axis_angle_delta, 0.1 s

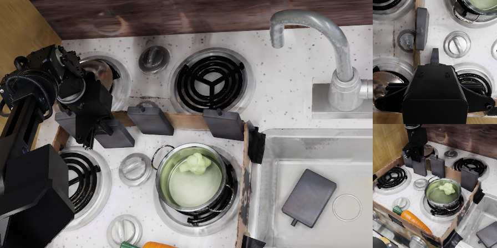R 315 133 74, -1 0 -100, -100 -4 1, 11. Camera 9 -191 705, 41 28 -87, 9 -96 -26

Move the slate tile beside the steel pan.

position: 0.1 -1.4 1.7; rotation: 0.17 -0.44 -0.88 1.1; gripper: 0.0
